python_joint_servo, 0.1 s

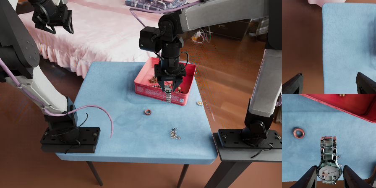R joints 61 101 80 -71 0 60, 148 -38 140, -2 -3 -100, 2 -100 3, 32. L joints 12 73 88 -77 6 11, 275 353 311, 46 0 -89, 0 -100 0, 63. Camera -322 33 562, 72 5 -69, 4 -100 -3
right.servo_j([1.068, 1.757, 1.390, -1.243, -0.001, 1.052])
right.gripper.move(0.032)
left.servo_j([0.210, 1.280, 1.528, -1.343, 0.100, 0.189])
left.gripper.move(0.063)

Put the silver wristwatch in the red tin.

right.servo_j([0.807, 1.797, 1.516, -1.305, 0.002, 0.774])
right.gripper.move(0.000)
left.gripper.move(0.064)
